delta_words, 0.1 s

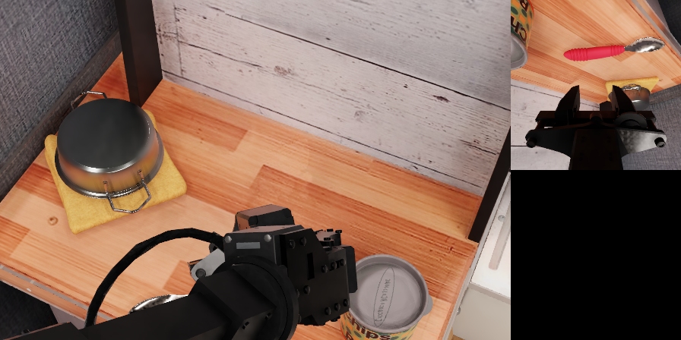R -4 529 298, -21 79 57, -96 -4 -29, 37. Camera 620, 0 82 57, 100 0 0

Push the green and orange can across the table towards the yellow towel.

R right 35 up 4 near 21 tipnear 5 cw 3 tipright 1 close 1
